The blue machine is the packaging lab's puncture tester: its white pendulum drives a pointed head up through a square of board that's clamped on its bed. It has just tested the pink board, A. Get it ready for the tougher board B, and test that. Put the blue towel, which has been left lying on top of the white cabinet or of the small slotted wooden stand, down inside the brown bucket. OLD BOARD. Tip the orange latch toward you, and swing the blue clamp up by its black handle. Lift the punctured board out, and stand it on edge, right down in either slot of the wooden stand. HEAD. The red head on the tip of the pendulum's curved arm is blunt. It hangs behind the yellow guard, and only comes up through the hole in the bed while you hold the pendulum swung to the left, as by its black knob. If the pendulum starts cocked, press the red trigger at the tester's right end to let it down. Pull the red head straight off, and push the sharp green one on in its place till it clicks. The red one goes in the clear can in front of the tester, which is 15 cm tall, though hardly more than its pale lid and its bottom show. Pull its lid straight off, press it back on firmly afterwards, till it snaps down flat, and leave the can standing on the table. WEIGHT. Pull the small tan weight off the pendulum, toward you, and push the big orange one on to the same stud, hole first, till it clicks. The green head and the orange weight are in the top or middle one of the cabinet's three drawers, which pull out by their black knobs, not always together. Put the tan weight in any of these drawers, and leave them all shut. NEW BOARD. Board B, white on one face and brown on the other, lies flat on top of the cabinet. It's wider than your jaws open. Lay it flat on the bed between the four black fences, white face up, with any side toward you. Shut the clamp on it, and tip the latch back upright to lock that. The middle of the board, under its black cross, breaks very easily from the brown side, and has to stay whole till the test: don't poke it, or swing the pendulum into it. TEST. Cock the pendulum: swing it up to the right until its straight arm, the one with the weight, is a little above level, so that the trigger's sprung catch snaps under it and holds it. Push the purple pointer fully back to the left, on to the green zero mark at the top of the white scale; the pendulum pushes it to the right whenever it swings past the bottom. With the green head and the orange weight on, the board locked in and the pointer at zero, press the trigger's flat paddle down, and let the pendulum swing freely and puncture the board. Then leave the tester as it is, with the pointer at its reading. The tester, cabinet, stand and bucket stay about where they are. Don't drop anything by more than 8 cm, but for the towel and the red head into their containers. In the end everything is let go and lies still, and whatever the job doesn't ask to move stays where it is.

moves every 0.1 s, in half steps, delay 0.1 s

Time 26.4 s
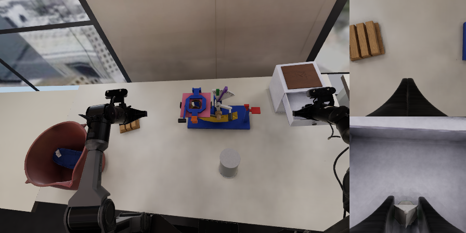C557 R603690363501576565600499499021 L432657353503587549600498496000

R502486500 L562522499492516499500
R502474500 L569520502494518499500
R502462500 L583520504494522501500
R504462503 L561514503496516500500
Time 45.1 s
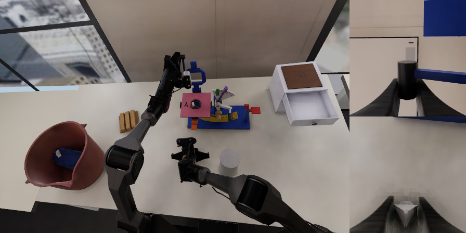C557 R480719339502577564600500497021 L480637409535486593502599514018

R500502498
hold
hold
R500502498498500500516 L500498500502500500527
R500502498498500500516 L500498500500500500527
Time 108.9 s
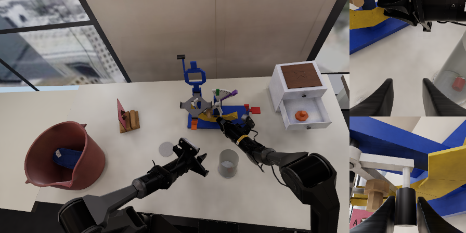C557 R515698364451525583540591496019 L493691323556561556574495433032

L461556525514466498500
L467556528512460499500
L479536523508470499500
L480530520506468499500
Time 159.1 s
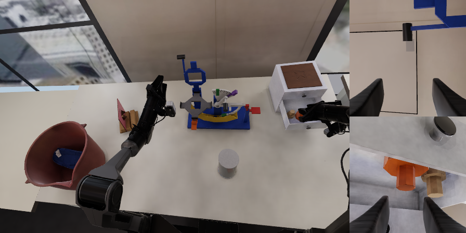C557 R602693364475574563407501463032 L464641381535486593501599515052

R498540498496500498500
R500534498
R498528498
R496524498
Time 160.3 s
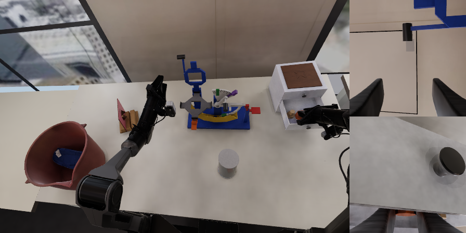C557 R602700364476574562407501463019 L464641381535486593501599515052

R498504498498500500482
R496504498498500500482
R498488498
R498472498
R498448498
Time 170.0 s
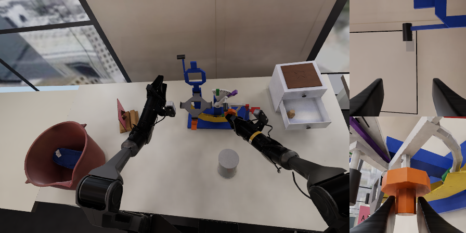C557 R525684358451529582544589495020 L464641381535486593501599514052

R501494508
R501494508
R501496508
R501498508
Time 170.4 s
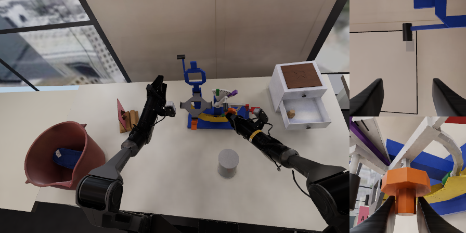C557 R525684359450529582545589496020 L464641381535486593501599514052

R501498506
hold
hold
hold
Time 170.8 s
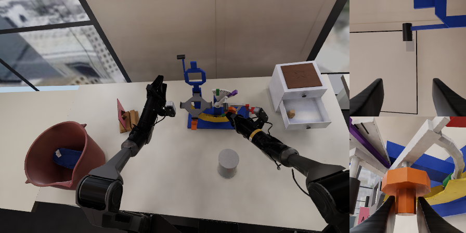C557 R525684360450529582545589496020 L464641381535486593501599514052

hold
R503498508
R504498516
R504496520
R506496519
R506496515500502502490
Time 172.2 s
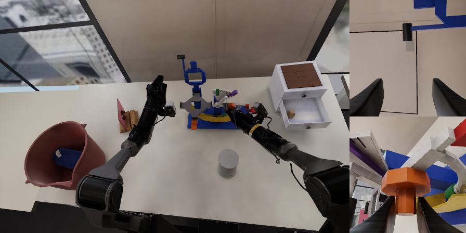C557 R525684365449529581544590496020 L464641381535486593501599514052

R507494509
R507494509
R507494509
R507494509
R507494509
R507494509
R507494509
R507494509
R509492511
R514490512502506502490
R512492513502506502490
R512492513
R512492513
R512492513
R512492513
R512492513
R512492513
R512492513
R512492513
R512492513
R512492513
R512492513
R512492513
R507494507502504500490
R500498504502502500490
R498500502500500500490
R496500500
R496500500500500498514
R498500500500500498512
R496500500500500498508
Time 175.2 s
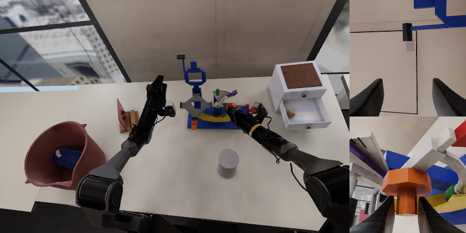C557 R525683365449528582544590497026 L464641381535486593501599514052

R500510496
R500510496
R500510496
R497510474
R492510451
R501502439501504494500
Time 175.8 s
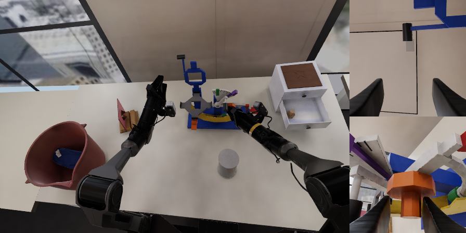C557 R526682365450528582545589497030 L464641381535486593501599514052

R507492439505504489500
R525472461510510481470
R540456481513516472470
R544460513518520470486
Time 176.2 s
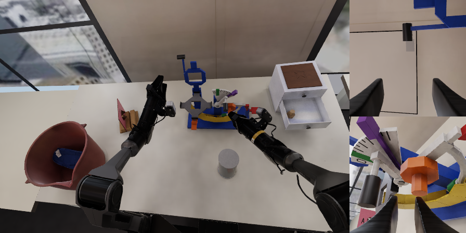C557 R528677358455525586550586501008 L464641381535486593501599514052

R541470535520520467500
R527484537519514474500
R515496528513508478500
R506506517510502485500
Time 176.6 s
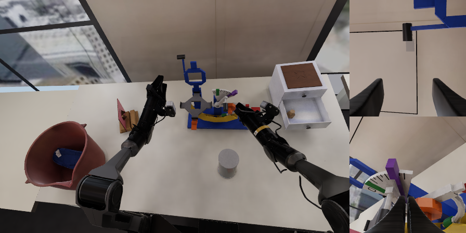C557 R534669363468519593563577506000 L464641381535486593501599514052

R504508514508500487500
R501506512507500491500
R504504514509500489500
R508502515510502487500
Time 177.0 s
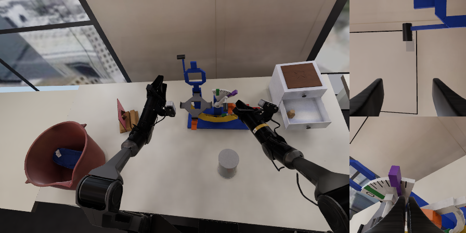C557 R534668365468516594569572511000 L464641381535486593501599514052

R507506511507502491500
R507510505
R504512502
R504514502
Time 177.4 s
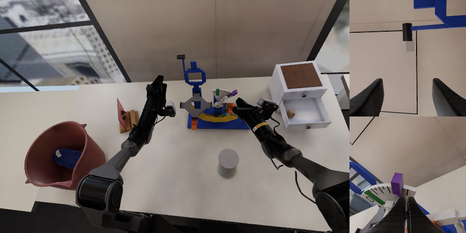C557 R535667367469513594572568514000 L464641381535486593501599514052

R504514502
R504514500
R502512500
R502510500
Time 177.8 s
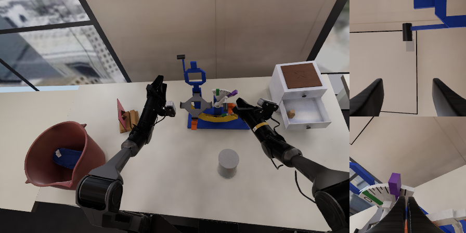C557 R535667367470513594572568514000 L464641381535486593501599514052

R502508498
R502506498
R500504498
R500504498
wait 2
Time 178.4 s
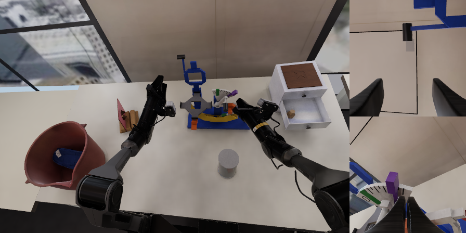C557 R535668367470513594572568513000 L464641381535486593501599514052

hold
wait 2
R498498518
R499496538498498500500
R493488543
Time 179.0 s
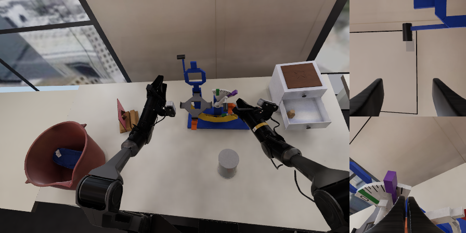C557 R535669368470514594572569513000 L464641381535486593501599514052

R488482538
R475470523
R461462515
R449458508
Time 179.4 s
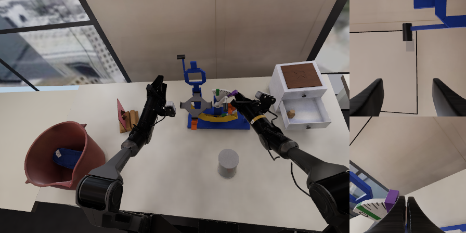C557 R534666374470514594571569513000 L464641381535486593501599514052

R440456505
R440462505
R444468505
R454480504
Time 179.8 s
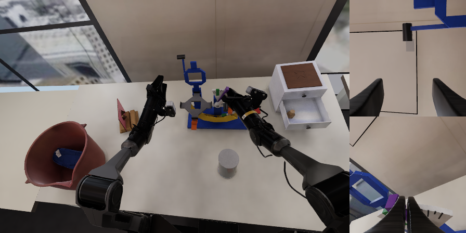C557 R525660375470514594571569512000 L464641381535486593501599514052

R460488503
R466490502
R468492502
R472494501
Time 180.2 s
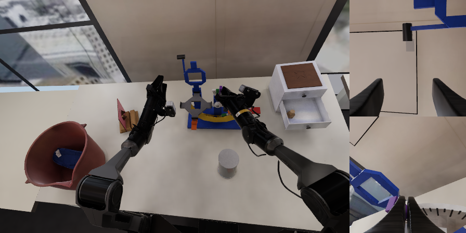C557 R520658376470514594572569512000 L464641381535486593501599514052

R476494501
R482494500
R486494500
R495496491
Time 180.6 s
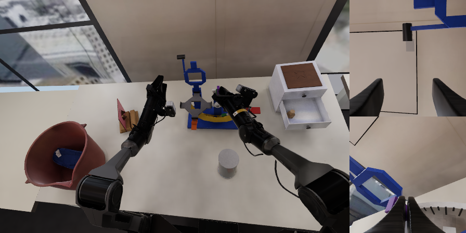C557 R518658377471514595572569512000 L464641381535486593501599514052

R504498481
R506498481
R503496477
R501490476
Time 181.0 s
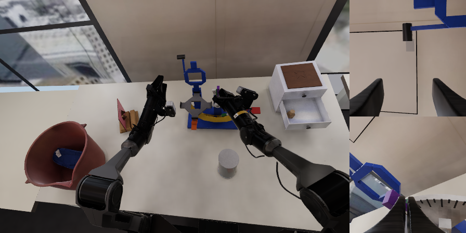C557 R519659375470516594572568512000 L464641381535486593501599514052

R501488476
R499488478
R497488478
R497490478
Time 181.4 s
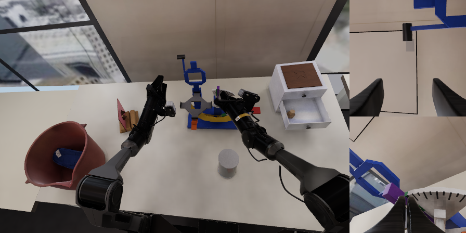C557 R520660372470516594572568512000 L464641381535486593501599514052

R497490478
R498488484
R499488490
R499488494
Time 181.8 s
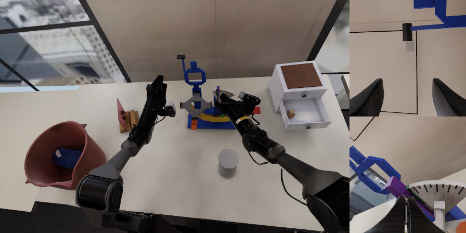C557 R519660369470516594572568512000 L464641381535486593501599514052

R499490494
R500490496
R500488496
R498490496
R498494496
hold
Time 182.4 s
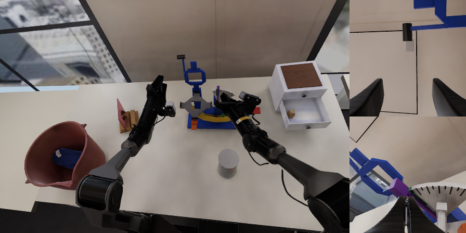C557 R520658369470515594572568512000 L464641381535486593501599514052

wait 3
R504498516
R506498530
R504498530
R506504534
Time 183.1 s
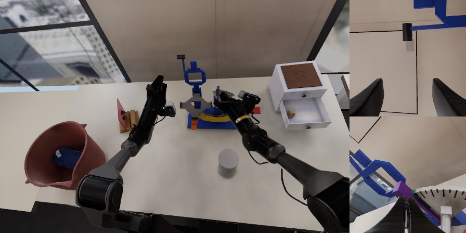C557 R519657370469513594572568514000 L464641381535486593501599514052

R506508532
R505508528
R498506520
R492506517
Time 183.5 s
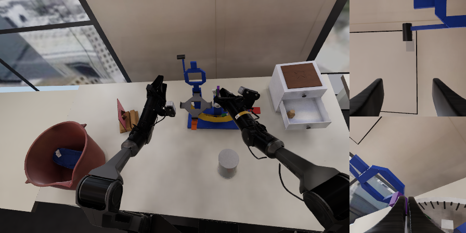C557 R519657374469513594572568514000 L464641381535486593501599514052

R493506513
R489506511
R485506510
R487506508
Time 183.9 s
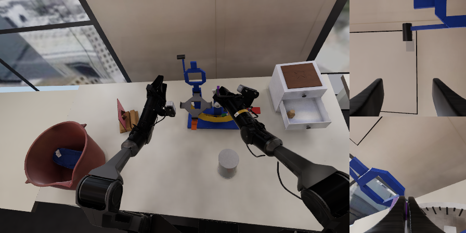C557 R519656375470513594572568514000 L464641381535486593501599514052

R489508505
R493508505
R495508505
R495508505
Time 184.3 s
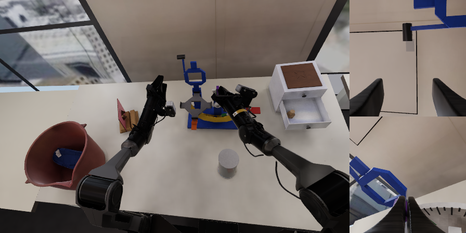C557 R518656376470513594572568514000 L464641381535486593501599514052

R495508505
R495508505
R496506502
R496506500
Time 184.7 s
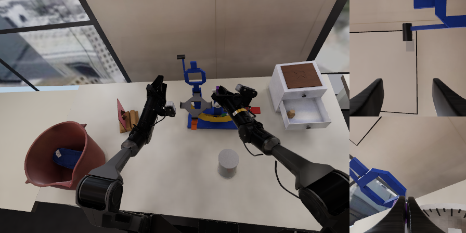C557 R518657376470513594572569513000 L464641381535486593501599514052

R496506498
R496504498
R496504498
R496504498
R496504498
R496504498
R498504498
R496504498
R498504500
R498504498
R498502498
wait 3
R506502499
R514500500
R519500488
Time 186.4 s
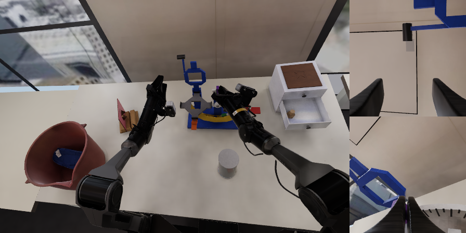C557 R518657377470514594572568513000 L464641381535486593501599514052

R521500475
R537502455500504500500
R553492441502506500500
R552478460506508501500
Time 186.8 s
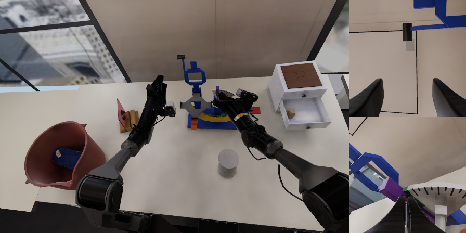C557 R519662371468520593574567511000 L464641381535486593501599514052

R563484472508510497500
R578494479507510493500
R594506477505512489500
R579498486505512493500
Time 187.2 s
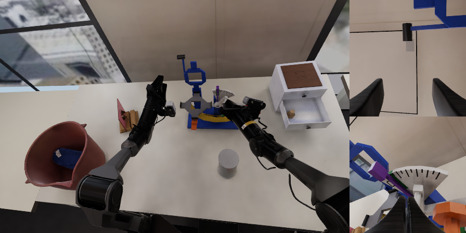C557 R525665364469524592577563510000 L464641381535486593501599514052

R577498485507510491500
R582502482507510487500
R592510477506510485500
R575500485507508491500
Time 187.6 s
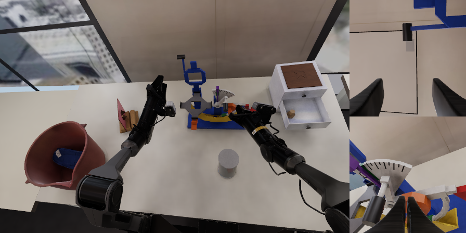C557 R535670360473529592582556507000 L464641381535486593501599514052

R573500483509506489500
R578504479508506485500
R587512473508506479500
R568500482508506487500
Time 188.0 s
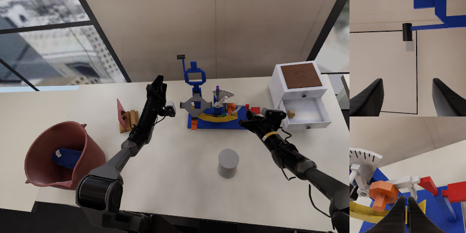C557 R545676355476534591588547506000 L464641381535486593501599514052

R569500484508504485500
R576504483510502481500
R588512479507502477500
R567502486508504485500
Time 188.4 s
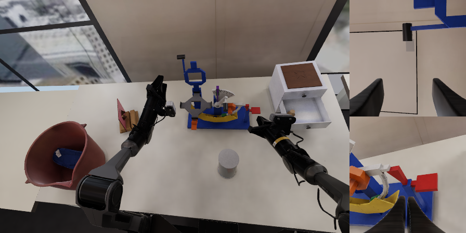C557 R554682351479538590593536506000 L464641381535486593501599514052

R567500486507504487500
R575504485504504485500
R586512482504504479500
R565504486504502485500
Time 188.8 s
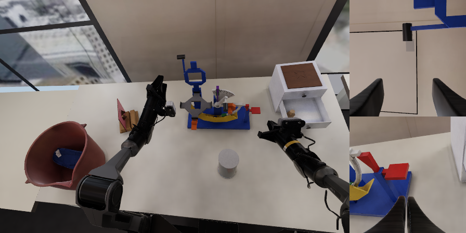C557 R565687348483543589596526506000 L464641381535486593501599514052

R565504486503504488500
R573508485500504486500
R584518482498506486500
R565512486499506490500
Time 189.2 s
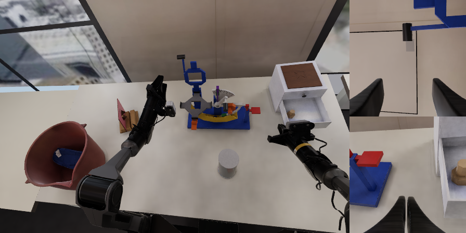C557 R575691345488547587599515506000 L464641381535486593501599514052

R565514484497506492500
R572516481495506491500
R586524478493508489500
R565516484495508493500
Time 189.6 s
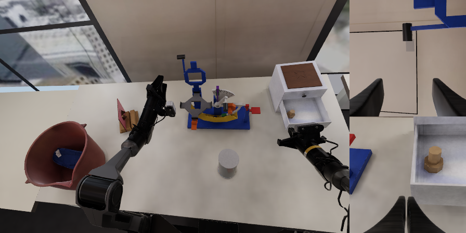C557 R585695342492553585600507505000 L464641381535486593501599514052

R565514484495510493500
R574516481493510493500
R571512483495510493500
R565508490497510494500
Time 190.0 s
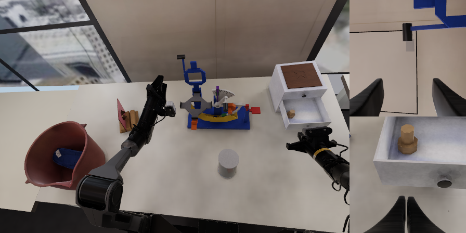C557 R594700339497559581600501502000 L464641381535486593501599514052

R560502497500510496500
R548496516502508498500
R534490534502506500500
R523484558504506502500
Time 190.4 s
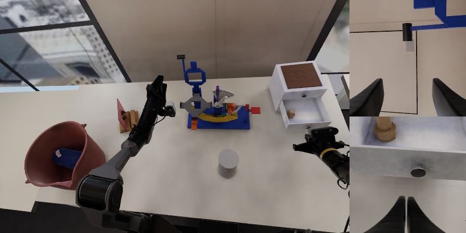C557 R601703339501562578600498501000 L464641381535486593501599514052

R517482571506506503500
R512482583506506503500
R511482587508506503500
R512480583509506505500
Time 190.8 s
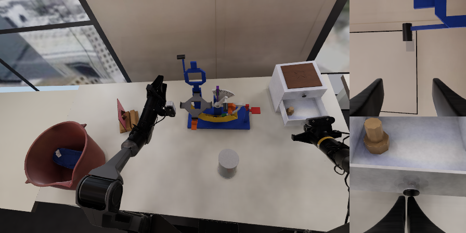C557 R602704350502563577600496501000 L464641381535486593501599514052

R512480579509506505500
R511478573507506507500
R512480565507504505500
R511480543507504505500
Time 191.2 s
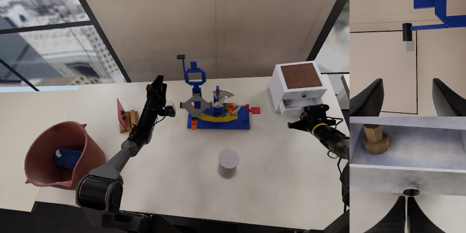C557 R603704363503563578600497499000 L464641381535486593501599514052

R510480535506504503500
R510480533506504503500
R510480533506504503500
R511480527507502505500
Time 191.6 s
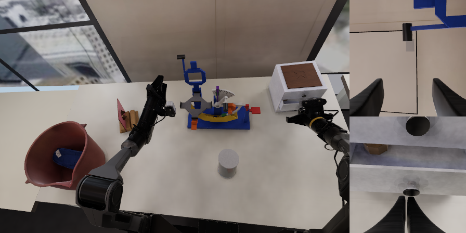C557 R603704369503563578600496499000 L464641381535486593501599514052

R511480523507502505500
R511480521507504505500
R511480521507504505500
R511480521507504505500
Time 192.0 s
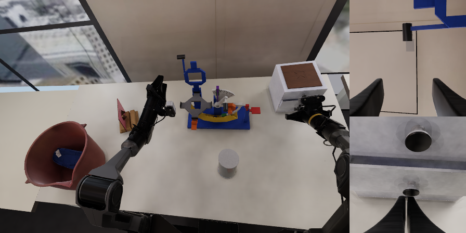C557 R603704372503563578600497499000 L464641381535486593501599514052

R511480521506502503500
R510480515506502503500
R509480509506504503500
R509480505504504503500
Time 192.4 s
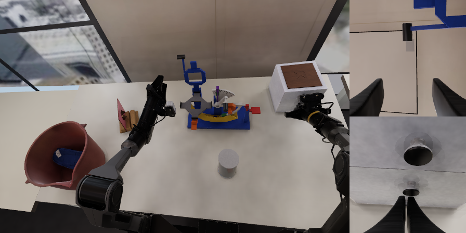C557 R603704375503562578600496499000 L464641381535486593501599514052

R509480505505504505500
R511480505507504505500
R511480505507502505500
R506482503506502503500
